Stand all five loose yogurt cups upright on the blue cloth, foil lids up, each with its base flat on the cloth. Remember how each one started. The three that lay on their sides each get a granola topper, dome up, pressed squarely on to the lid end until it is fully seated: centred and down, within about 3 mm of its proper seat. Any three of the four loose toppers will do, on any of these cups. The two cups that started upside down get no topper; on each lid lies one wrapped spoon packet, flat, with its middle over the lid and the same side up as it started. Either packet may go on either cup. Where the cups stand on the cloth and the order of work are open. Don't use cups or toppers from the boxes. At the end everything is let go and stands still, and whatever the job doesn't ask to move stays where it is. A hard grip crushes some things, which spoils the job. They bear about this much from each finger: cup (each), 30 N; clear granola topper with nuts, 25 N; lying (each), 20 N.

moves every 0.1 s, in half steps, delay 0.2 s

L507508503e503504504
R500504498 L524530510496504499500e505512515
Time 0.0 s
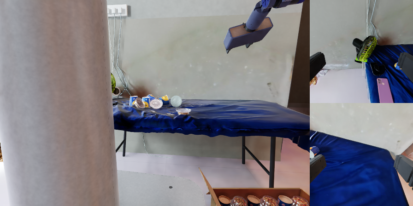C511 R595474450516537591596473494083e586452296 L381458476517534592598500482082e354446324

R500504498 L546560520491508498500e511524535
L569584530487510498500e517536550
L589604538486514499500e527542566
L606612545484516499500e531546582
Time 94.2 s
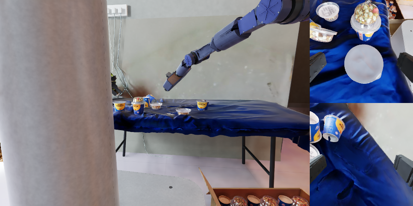C511 R523524497483550585574450544082e572463359 L452529468570571494492499400081e364463395

R415560457453524541500e438488530
R442530472472514526500e462492517
R475510488490506510500e485496507
R496502499
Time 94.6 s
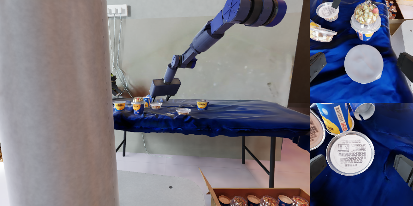C511 R506542489479574563594498535082e556461366 L452529468570571494492499400081e364463395

hold
hold
hold
R499506496
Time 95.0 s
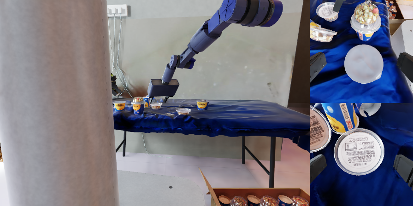C511 R505543488478576562594501533082e555460367 L452529468570571494492499400081e364463395

R499514492
R497518496
R496518503
R497518505
R497514507
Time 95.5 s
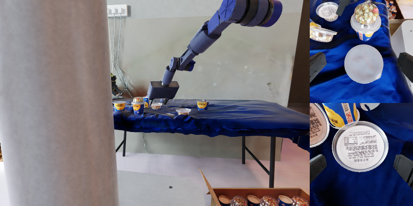C511 R505547487478576561594501533082e554460367 L452529468570571494492499400081e364463395

R499510504
R497504507
R496502509
R496502511
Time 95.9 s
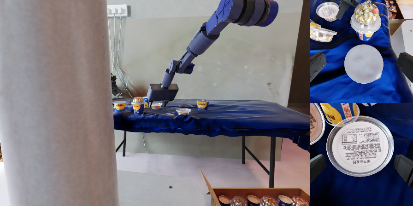C511 R504549488478576561594501533082e554459370 L452529468570571494492499400081e364463395

R496502511
R496500511
R498500509
R497502507
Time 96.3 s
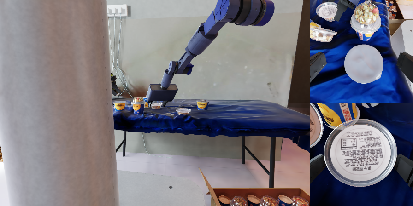C511 R503550490478576561594501533082e553458373 L452529468570571494492499400081e364463395

R497502507
R498500509
R498500509
R496500509
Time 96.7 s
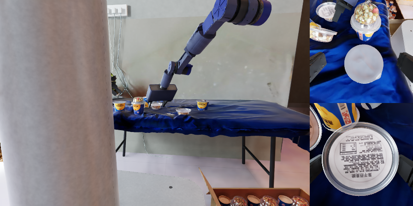C511 R503550492478576561594501533082e552457375 L452529468570571494492499400081e364463395

R495502507
R497500507
R497500507
R497500507
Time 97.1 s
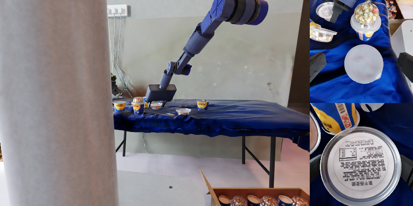C511 R502551493478576561594501533082e551456377 L452529468570571494492499400081e364463395

R499500504
hold
hold
hold
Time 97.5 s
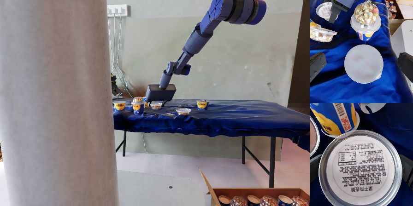C511 R502551494478576561594501533082e551456378 L452529468570571494492499400081e364463395

hold
R500500500498500500495 L500500500500500500495
R500500500498500500495 L500500500500500500495
R500500500500500500493 L500500500500500500493
R500502500500500500493 L500500500500500500494
R500500500500500500493
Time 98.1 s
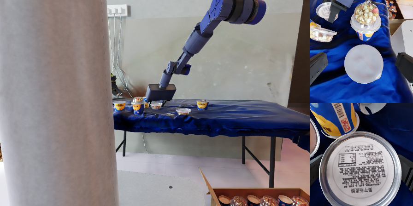C511 R502550494478576561594501533078e551456379 L452529468570571494492499400076e364463395

R500500498500500500495
R500500500500500500495
R500500500500500500506
R500480500 L513486502499498496500
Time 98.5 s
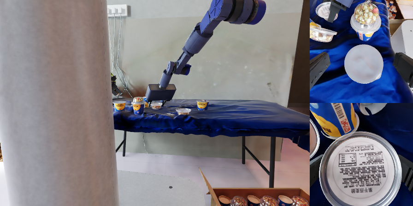C511 R502550495478576561594501533077e551456378 L452529468570571494492499400072e364463395

R500460500 L523470502501496492500
R498450500 L529464503500496490500
R501448496 L531464502500496490500
R501446496 L531462504501496492500
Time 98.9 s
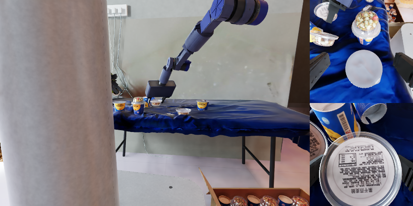C511 R501544495477576561594501533077e551457376 L455526468573569495494499400072e364463394

R501446496 L529462503501496492500
R501452492494502513500 L527464503500494490500
R500458488487506529500 L527468503500494490500
R504460487484506534500 L527468503501496492500
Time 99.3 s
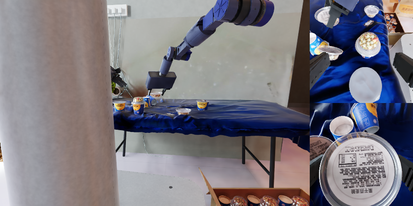C511 R501533494476576561594504533077e553459371 L461517469577563497497500400072e367463393

R504460487486506533500 L525466503501496492500
R504460489486508533500 L525466503500496490500
R502460487486506533500 L525468502500496490500
R502458487486506533500 L527468503500496490500
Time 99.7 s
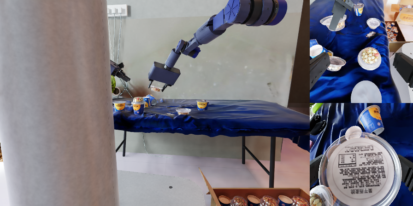C511 R502524492460574554592530527077e560460370 L467511469581558500500500400072e369464391

R504460487484508534500 L527468503501494492500
R502458487484508534500 L525466503501494492500
R502460489486506533500 L525468502500496490500
R502458489486506533500 L525468503500496490500
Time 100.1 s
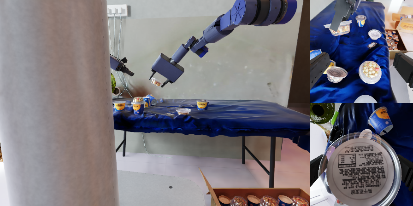C511 R502515489445568548582555517077e563461369 L472503470585552504504500400072e372464389

R504458487486506533500 L525468503499496492500
R502458487486508533500 L525468503499496492500
R502460487486508533500 L527468503500496490500
R502458487486506533500 L527466503500494490500
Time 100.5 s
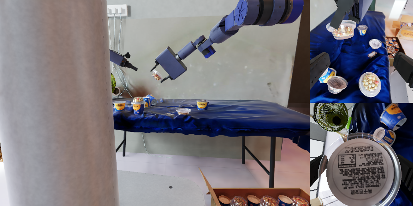C511 R502506486431557544566575507077e565461368 L478497471588546506507499400072e375464388

R504458487484506534500 L525466502500494490500
R502458487484506535500 L525468502500496490500
R502458487486508535500 L525468503501496492500
R502458487486508533500 L527466503501496492500
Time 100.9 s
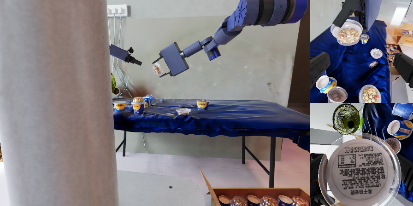C511 R503497484420543542545589495077e564462366 L483490471591540509511499401072e378464386

R502460487486506533500 L525468502500496490500
R502458489484506534500 L525468503500496490500
R502458489484506534500 L525468503501496492500
R502456487486506533500 L525466503501494492500
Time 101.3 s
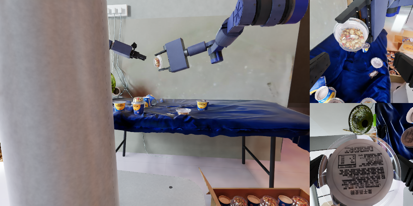C511 R504487481413526543521596483077e561463363 L488483472593534512514498401072e382464385

R502458487486508533500 L525466503500494490500
R502458487486508533500 L527468501500496490500
R502458487486506535500 L527468503500496490500
R501478494491504520500 L514480501
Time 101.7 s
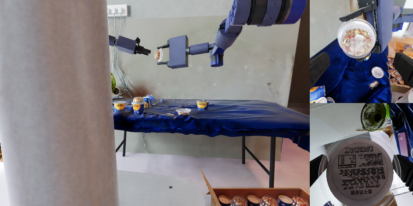C511 R504479479411509545495596471077e557463360 L494476473595527516517497402072e386463383

R500496498 L504494499
hold
hold
hold
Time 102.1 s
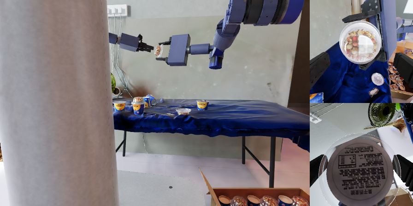C511 R504474477412500547483593467077e554463358 L496473473596524517519497402072e388463382

L505500503498498502500
L511500504495496505500
L513498504495496505500
L511498504
L509498504498498502500
L506498501
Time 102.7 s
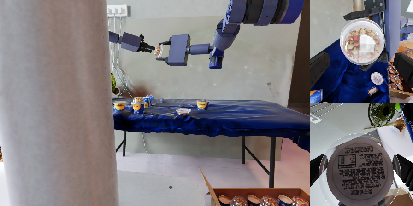C511 R504474477412500547483593467077e554463358 L498473474594527519521494403072e390463382

L506500501
L507502503
L506502501
L506500501
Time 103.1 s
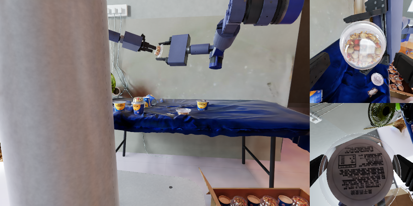C511 R504474477412500547483593467077e554463358 L499473474594528520522493403072e391462382

L507502503
L509502502
L506502501
L506500501
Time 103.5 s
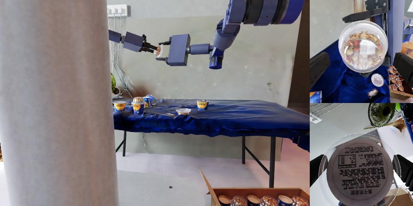C511 R504474477412500547483593467077e554463358 L501473474594528520522493403072e392462383

L508500501
L509502502
L507502503
L504500501
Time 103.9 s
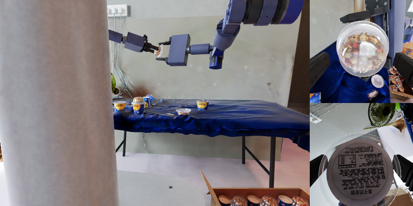C511 R504474477412500547483593467077e554463358 L502473475594528520522493403072e393462383

hold
hold
hold
hold
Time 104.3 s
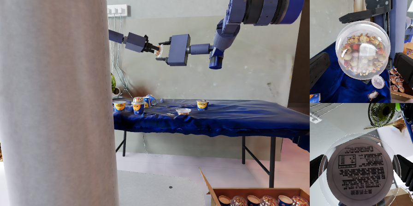C511 R504474477412500547483593467077e554463358 L503474475594528520522493403072e393462384

L500500500498500500495
L500500500498500500495
L500500500500500500493
L500500500500500500493
L500500500500500500493
L500502500500500500493
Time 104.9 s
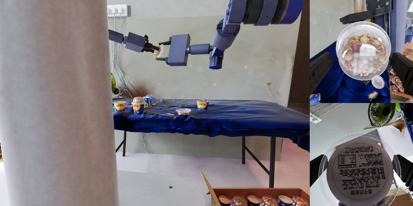C511 R504474477412500547483593467077e554463358 L503473475594528520522493403064e393462384

L500500500500500500493
L500500500500500500493
L500500500500500500493
L500500500500500500493
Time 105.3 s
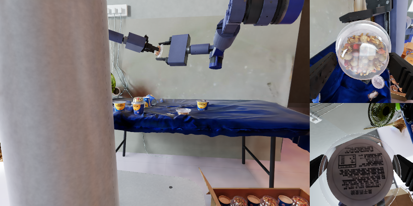C511 R504474477412500547483593467077e554463358 L503474475594528520522493403055e393462384

L500500500500500500493
L500500500500500500495
L500500500500500500495
L500500500500500500506
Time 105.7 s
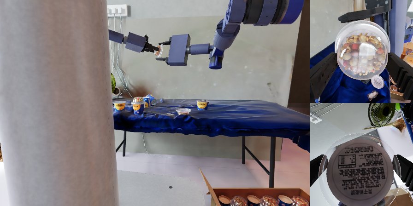C511 R504474477412500547483593467077e554463358 L503474475594528519522493403053e393462384

hold
hold
hold
R500498500500500500514
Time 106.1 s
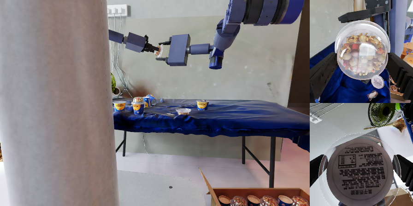C511 R504474477412500547483593467077e554463358 L503474475594528519522493403053e393462384

R500500500500500500506
hold
hold
hold
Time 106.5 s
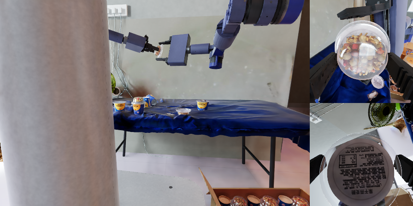C511 R504474477412500547483593467082e555463358 L503474475594528519522493403053e393462384

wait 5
R534500486e518504488
R593500454e548512461
R604502444e552512454
R553504470e528506474
R511500494
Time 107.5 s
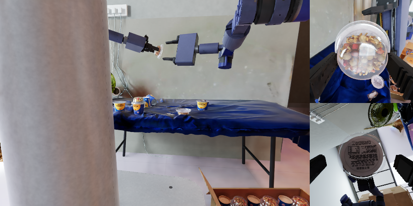C511 R516474472412500547483593467082e559464354 L503474475594528519522493403053e393462384

hold
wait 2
L502516491503506508500e497500507
L504560467511522528500e490500524
L490614445520540553500e484498546
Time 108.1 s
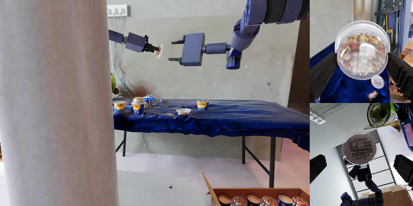C511 R520475469412500547483593467082e562465351 L503474474594528519522494403053e393462385

L452658440528554574500e477494563
L399678458531560590500e473490576
L343674488531560600500e472486580
L305642522529552600500e471482576
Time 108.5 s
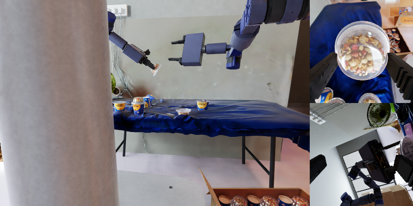C511 R520475469412500547483593467082e562465351 L497501463575566498487512402053e390461394

L303590545522540587500e475482564
L329550552517528572500e481484552
L397518537512514543500e487490531
L460504516505506515500e494496511
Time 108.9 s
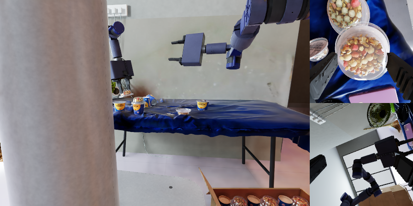C511 R520475469412500547483593467082e562465351 L458527467514599497446505416053e385458408

L492500503
hold
hold
hold
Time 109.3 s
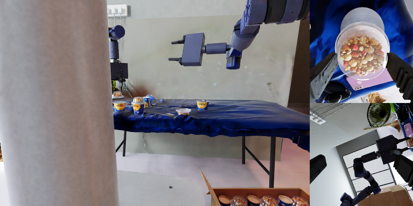C511 R520475469412500547483593467082e562465351 L449529470501600500442501419053e384457412

L502500498
L506502497
L506502497500500502500
L506502497
L507502495502498502500
L505502495
L505502495500500502500
L507502495
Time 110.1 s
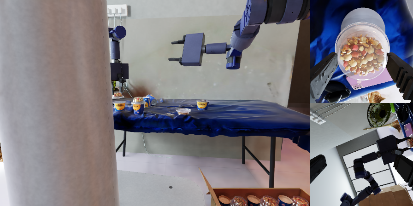C511 R520475469412500547483593467082e562465351 L450529470500600501442501418053e385457412

L508502497501500504500
L508502497
L507502495
L506500497502500502500
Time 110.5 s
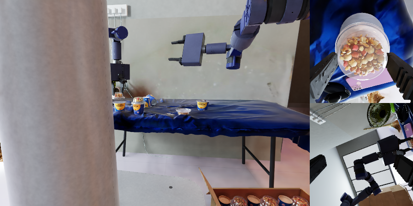C511 R520475469412500547483593467082e562465351 L451530468498600501442500418053e386456411

L505502495
L507502495
L505502495500500502500
L505502495
